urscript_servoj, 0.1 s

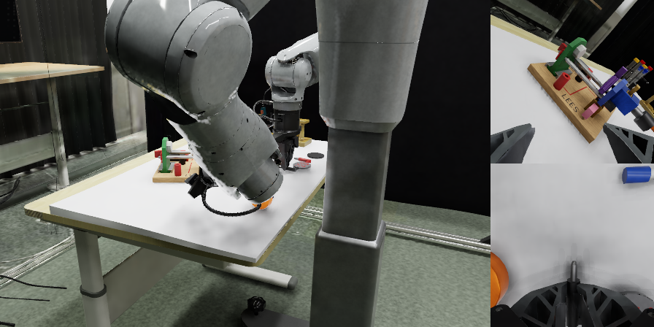R joints -99 -30 57 -111 112 38 -59, 216 -281 18, 0 -1 -100, -16 -99 1, 9. L joints 61 -44 13 -99 -78 -42 13, 312 4 86, 73 -62 -29, -37 -72 59, 54. Camera -139 736 389, 41 -85 -32, -90 -43 0
servoj([-1.7327, -0.5256, 0.9863, -1.9344, 1.9581, 0.6676, -1.0304]) # right
rq_move(225) # right
servoj([1.0707, -0.7611, 0.2217, -1.7202, -1.3564, -0.7321, 0.2239]) # left
rq_move(81) # left

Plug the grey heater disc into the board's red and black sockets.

servoj([-1.7324, -0.4801, 0.9942, -1.9882, 2.0113, 0.6486, -1.0571]) # right
rq_move(255) # right
rq_move(77) # left
